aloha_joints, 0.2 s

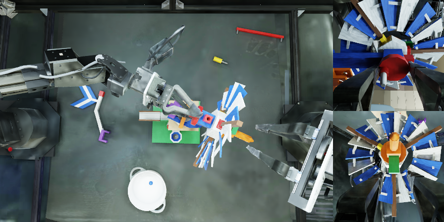R joints 26 -35 27 141 -69 57, -12 -160 322, 31 67 -67, -91 42 0, 32. L joints 22 7 24 65 -52 -142, 33 -55 270, -40 -92 -5, 0 -5 100, 42. Camera 2 -4 694, 9 2 -100, 1 -100 -2
[0.387, 0.123, 0.421, 1.131, -0.906, -2.485, 0.70, 0.462, -0.609, 0.475, 2.467, -1.204, 1.001, 0.53]

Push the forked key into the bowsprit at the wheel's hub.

[0.387, 0.123, 0.421, 1.131, -0.906, -2.485, 0.00, 0.461, -0.617, 0.474, 2.468, -1.196, 1.003, 0.54]
